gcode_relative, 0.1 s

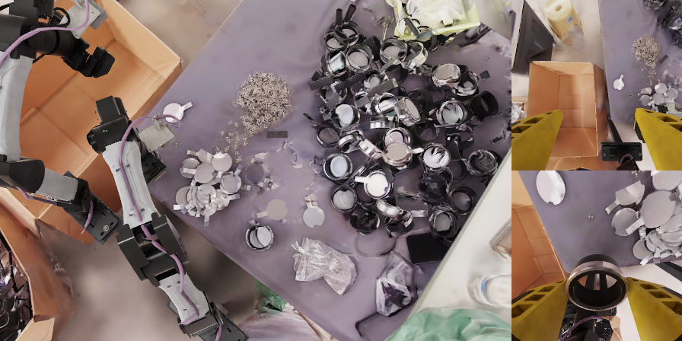R 193 150 122, 9 3 -100, -11 -99 -4, 70. L 288 341 317, 48 -1 -88, 2 -100 2, 94. Camera 134 -259 1240, 19 16 -97, 66 -76 0

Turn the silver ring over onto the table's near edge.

T1 G91 G1 X-1.5 Y2.0 Z-1.4 A-0.2 B1.1 C-0.7 S28.7
T2 G91 G1 X0.0 Y0.0 Z0.0 A0.0 B0.0 C0.0 S94.4
